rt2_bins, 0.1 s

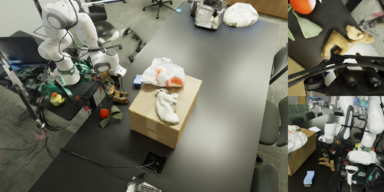R 344 140 140, 0 2 -100, -78 63 1, 50. Camera 1049 -654 1341, -31 53 -79, 86 50 0

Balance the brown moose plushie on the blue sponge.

0 132 124 127 128 128 114 109
